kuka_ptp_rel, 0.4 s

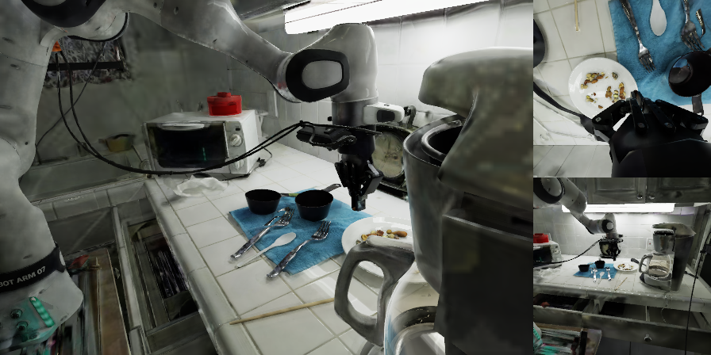R joints -12 28 -13 -96 0 126 -12, 619 -285 71, 0 -9 -100, 18 98 -9, 10. Camera 162 -696 374, 47 81 -36, 85 -52 -7

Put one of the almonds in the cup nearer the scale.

PTP_REL {A1 3.37, A2 -2.56, A3 0.42, A4 -3.73, A5 0.26, A6 0.45, A7 7.05}
GRIP(0.4)
